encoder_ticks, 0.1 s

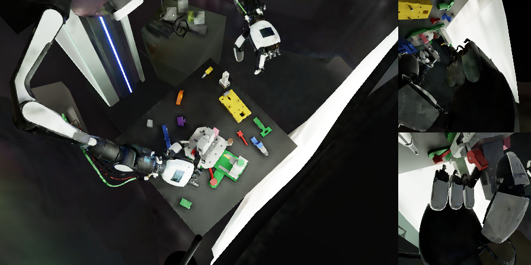R joints -37 -67 80 -8 22 1, 486 -99 85, -13 98 -18, -98 -11 14, 28, tips 37 101 69, 39 47 74, 22 74 5, 36 74 -9, 47 74 -25. L joints 72 -33 52 -17 -64 31, 416 241 146, 9 -88 -46, 98 -1 22, 61, tips 43 -115 77, 41 -28 81, 28 -73 16, 41 -70 3, 56 -67 -11. Camera 691 -271 1244, -19 19 -96, 70 71 0
1632,1288,2956,1955,2296,2057,28,37,101,69,39,47,74,22,74,5,36,74,-9,47,74,-25,2872,1670,2642,1859,1319,2402,61,43,-115,77,41,-28,81,28,-73,16,41,-70,3,56,-67,-11

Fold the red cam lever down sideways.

1646,1296,2947,1916,2254,2096,26,37,100,69,39,48,74,22,74,5,36,74,-9,47,74,-25,2872,1670,2642,1859,1319,2402,59,43,-116,77,41,-27,81,28,-73,16,41,-70,3,56,-67,-11
